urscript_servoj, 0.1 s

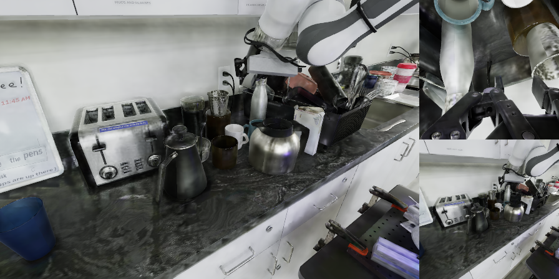R joints -12 -6 29 -132 -41 154 77, 602 147 402, 59 -16 -79, 43 89 14, 39. Camera 54 634 583, 75 -44 -50, -52 -85 -3
servoj([-0.2158, -0.1131, 0.4998, -2.3046, -0.7144, 2.6882, 1.3364])
rq_move(141)

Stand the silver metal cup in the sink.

servoj([-0.2163, 0.0024, 0.5034, -2.1995, -0.7360, 2.6791, 1.2897])
rq_move(140)
